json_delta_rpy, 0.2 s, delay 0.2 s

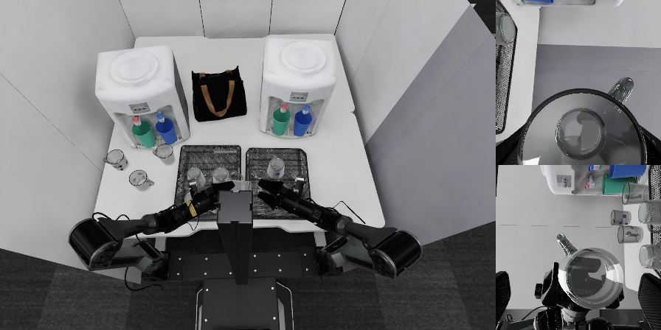R 188 -68 263, 47 88 -2, -1 -2 -100, 92. L 195 37 247, 47 -88 -5, 3 -4 100, 70. Camera -162 -4 1091, 47 -2 -88, -3 -100 1

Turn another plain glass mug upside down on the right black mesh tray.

{"right": {"position": {"x": -0.9, "y": 0.6, "z": -0.3}, "rotation": {"roll": 0.0, "pitch": 0.0, "yaw": -0.1}, "grip": 0.93}, "left": {"position": {"x": -0.4, "y": 0.1, "z": 0.2}, "grip": 0.29}}
